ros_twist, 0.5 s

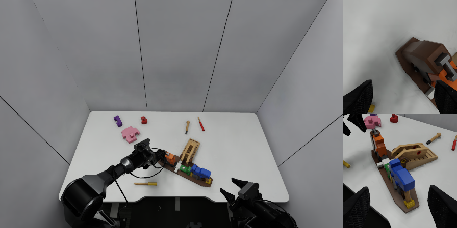R 135 -198 217, 70 55 -45, 61 -79 0, 62. L 288 122 124, 34 -17 -93, 38 -88 30, 66. Camera -101 59 970, 63 -2 -77, 0 -100 2

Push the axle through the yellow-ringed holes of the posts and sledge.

right_twist: {linear: {x: 0.000, y: 0.000, z: 0.000}, angular: {x: 0.00, y: 0.00, z: 0.00}}
right_gripper: {position: 0.062}
left_twist: {linear: {x: -0.045, y: 0.063, z: -0.049}, angular: {x: -0.15, y: 0.34, z: 0.60}}
left_gripper: {position: 0.067}
